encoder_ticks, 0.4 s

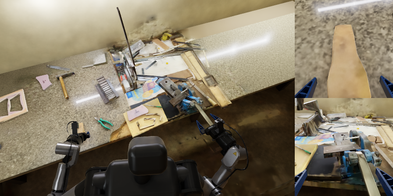R joints 7 -29 -63 -120 84 -79 47, 345 -415 203, 89 37 -26, 38 -92 2, 101. L joints 13 50 20 -125 -135 -68 -109, 373 427 23, 64 7 -76, 11 -99 0, 86. Camera -106 -23 1255, 52 -3 -86, -7 -100 -1
2124,1719,1336,685,3004,1149,2582,101,2197,2619,2272,622,515,1276,813,86

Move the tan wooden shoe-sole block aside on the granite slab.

2124,1719,1336,685,3004,1149,2582,101,2187,2616,2261,638,510,1283,817,86
